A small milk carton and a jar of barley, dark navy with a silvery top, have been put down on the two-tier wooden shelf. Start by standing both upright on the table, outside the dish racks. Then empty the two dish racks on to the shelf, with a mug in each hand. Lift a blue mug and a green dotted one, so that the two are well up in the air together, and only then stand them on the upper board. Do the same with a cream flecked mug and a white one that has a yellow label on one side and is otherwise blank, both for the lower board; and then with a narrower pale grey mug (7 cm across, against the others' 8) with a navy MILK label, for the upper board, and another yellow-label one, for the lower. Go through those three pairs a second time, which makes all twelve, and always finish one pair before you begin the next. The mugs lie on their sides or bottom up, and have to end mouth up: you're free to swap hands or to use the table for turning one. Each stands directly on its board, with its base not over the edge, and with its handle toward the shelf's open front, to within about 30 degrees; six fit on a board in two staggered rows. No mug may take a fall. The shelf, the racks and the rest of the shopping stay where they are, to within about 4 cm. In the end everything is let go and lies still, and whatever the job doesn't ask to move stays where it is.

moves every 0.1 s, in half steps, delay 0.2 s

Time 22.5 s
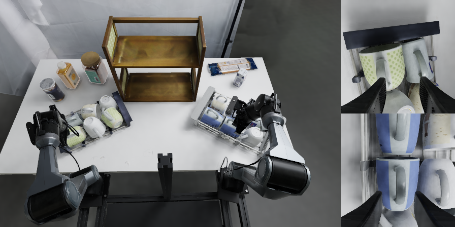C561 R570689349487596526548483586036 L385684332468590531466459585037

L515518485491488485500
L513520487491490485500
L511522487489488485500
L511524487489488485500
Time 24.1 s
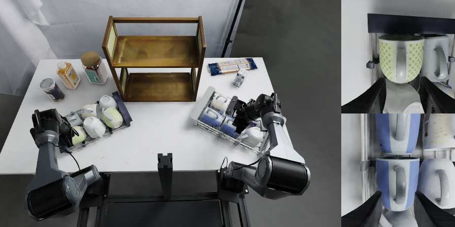C561 R570689349487596526548483586036 L389688329478595523449469580037

hold
R498518508496500504500 L494520502502504498500
R497534516492498506500 L486540505504506496500
R495546520492498506500 L483552509504508496500
R493550520494498506500 L487554517506506496500
R493542516 L489542517506504498500
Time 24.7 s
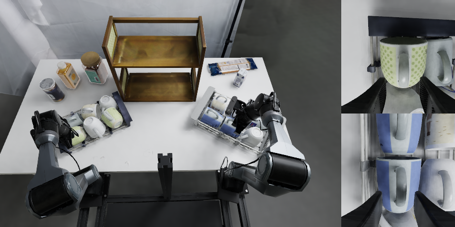C561 R570692349486596523548486587036 L388692329479595523450470581037

R493534514 L491534515
R493522512 L493518512
R496514508 L496508508
R496508506502500502463 L498504504504500500463
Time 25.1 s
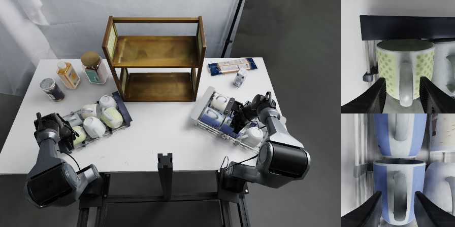C561 R569698351485597521548488587036 L386699331482596523451471582037

R496506506502500502463 L498502504504500500463
R496506506500500502478 L498502504502500500478
R496504506500500502488 L498502504502500500489
R496504504500500502488 L498502502502500500489
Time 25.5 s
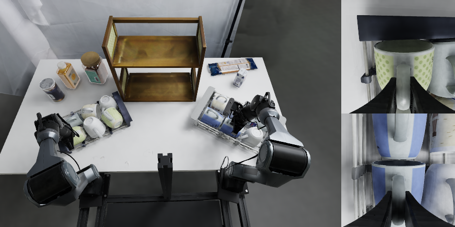C561 R569699351485596522548488587012 L386700331482595524451470582012

R498504504500500502488 L500502502502500500489
R498486504500500500490 L500482502504502498490
R500466504500502496490 L502462502506504496490
R502436502502504494490 L500426500510506497490
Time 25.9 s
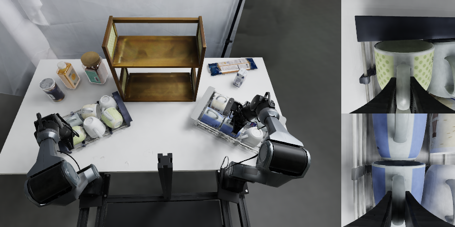C561 R569699351485596522547488587012 L386700331482595525452469582012

R506408500506506492490 L496392500514508499490
R504378498515506491490 L490364501520514507490
R496362498522508493490 L490352503519520513490
R485362523530510498490 L499370522521530519490
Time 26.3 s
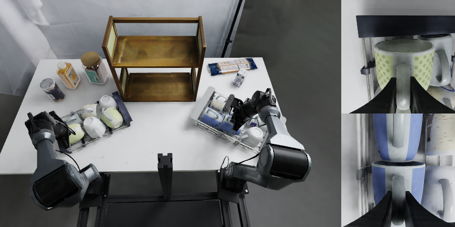C561 R568691352486597522548487587012 L385690331485595529453468582012

R475370549538512502490 L509390543523536523490
R472398570538512504490 L517422553523536521490
R473422579538512506490 L521440559521532519490
R477436583536512506490 L519450559521528519490
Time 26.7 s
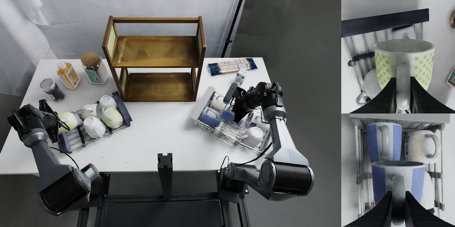C561 R564673356487593534551477583012 L385674335483590540468456584012

R479448589534512508490 L518452567523528519490
R476452593533512510490 L518456571523528519490
R476452595533510510490 L518460573523528519490
R474452597535510510490 L520460575525528520490
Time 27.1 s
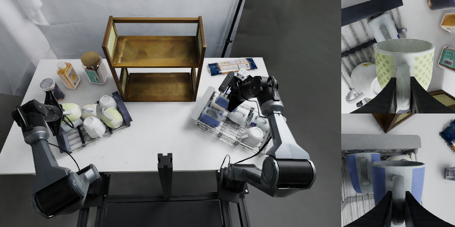C561 R559667368485587547556468576012 L388670343484585549486448585012

R472452597535512512490 L521462577525528520490
R472452593535512514490 L523462578525526520490
R477452583531510512490 L527464582525528520490
R482452575529508512490 L531464588527528520490
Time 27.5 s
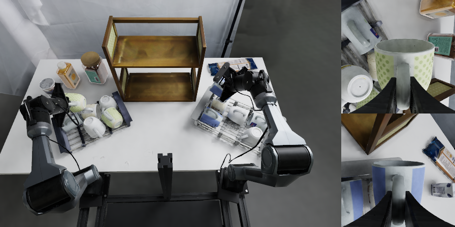C561 R554666381483580558561462570012 L392668354486580559503441581012

R486452559525508510490 L527464578525526520490
R494452542522506507490 L528464574525522518490
R498454526518504505490 L526464568523520517490
R503454518516504503490 L524464564523518515490
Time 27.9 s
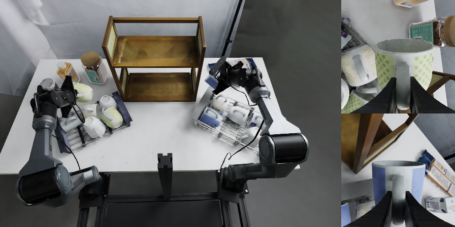C561 R551666390482574564565460565012 L397668365489574567520436574012

R503456516516504501490 L521462555521516513490
R503456514516504501490 L513460543519512511490
R503456514516502501490 L514458537517510509490
R505460512514502501490 L512458535517508509490
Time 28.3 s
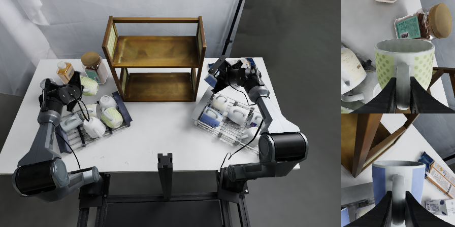C561 R550665391481574565566460564012 L400669373492569572531434568012

R506470506510502499490 L512456533518508507490
R506480502506500498490 L510458533518508507490
R504490500 L508456531518508507490
R502496500 L510458531518506507490
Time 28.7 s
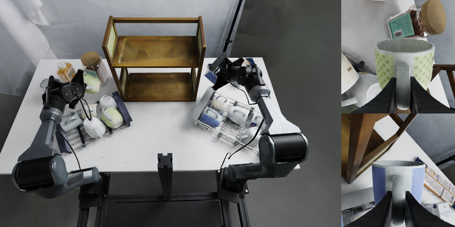C561 R550661393481570569567457561012 L402669377493568573535433565012

L508456529518506507490
L507456522516504505490
L503458518514502505490
L503458514514502503490
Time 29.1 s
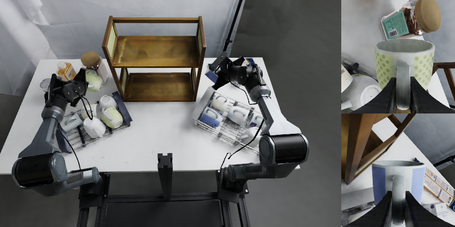C561 R550660393481569570567457561012 L403669379494566575539432562012

L501458514514500503490
L501458514514500503490
L501458514514500503490
L499464510512500503490
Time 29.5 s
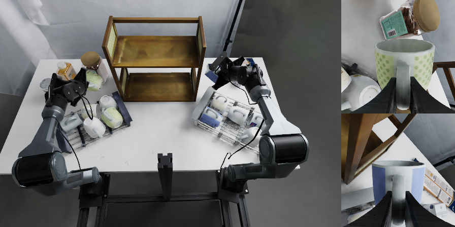C561 R550660393481569570566456561012 L404668380495565575539432562012

L500474506508500502490
L500484500
L500490500
L500496498
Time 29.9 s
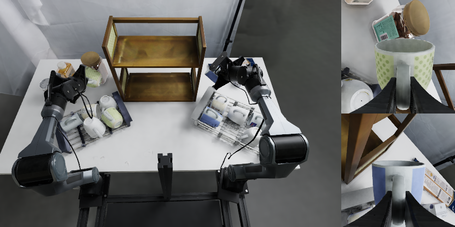C561 R551660393481569570566456561012 L404665382494562578540429559012

hold
hold
hold
hold
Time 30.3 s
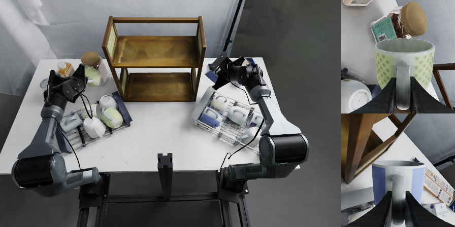C561 R550660393481569570566457561012 L404663381494561579540429558012

hold
R503490478504502504490 L500482504508502502490
R507480456508502506490 L502462508516504505490
R504472434511502511490 L503440512523506509490
R498468426513502513490 L503426516527508512490
R497466424513502515490 L505420518531508512490
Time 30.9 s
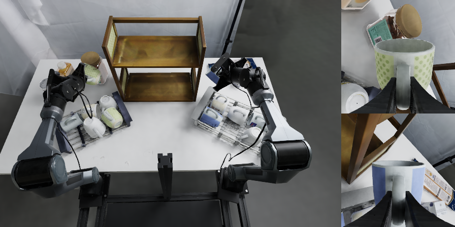C561 R551657389480567572568457559012 L404660382494557582543427554012

R484464427515500519490 L507418518531508512490
R474464430517498521490 L507418516531506514490
R466464432517496523490 L509416517531506514490
R447458443518492529490 L513404519535508518490
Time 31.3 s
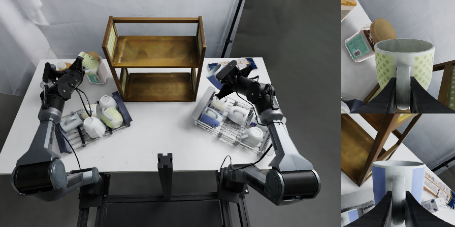C561 R550650376475558577572458555012 L405649385494543590550423540012

R429448452522488535490 L517390521539508520490
R413442473524488541490 L525382523541508526490
R408438493525488544490 L531380522542506529490
R415444515524492539490 L537398520536506528490
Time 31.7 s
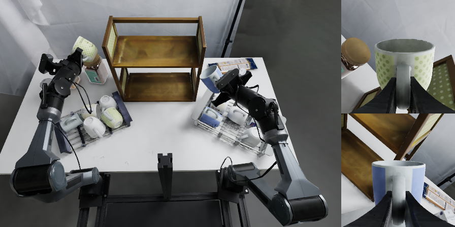C561 R541642367463545581575462555012 L407634389495525597560423523012

R424448530522496535490 L539418520531504526490
R432458540518498533490 L539438522523504523490
R435468552514504529490 L547454525519502525490
R436470560516506527490 L555464525514500527490
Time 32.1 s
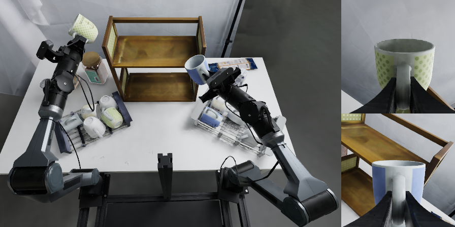C561 R528632367451524584578470554012 L414616391497503600571430504012

R436468564518510527490 L561466524514498529490
R457474546513508519490 L539480518507496518490
R461480550513512519490 L545492519505494520490
R456486560513514517490 L561500522503496522490
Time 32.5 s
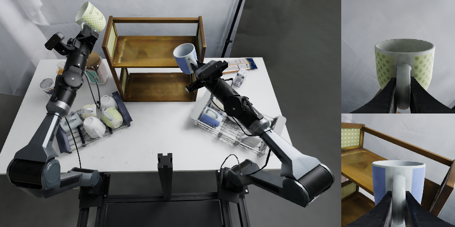C561 R517628376450511586583478551012 L423609394500492600581442495012

R448486571515516519490 L579504527502496530490
R447494575515518521490 L583518527498494532490
R449498577515520523490 L579530527496490534490
R453500575515520523490 L575538526494488532490
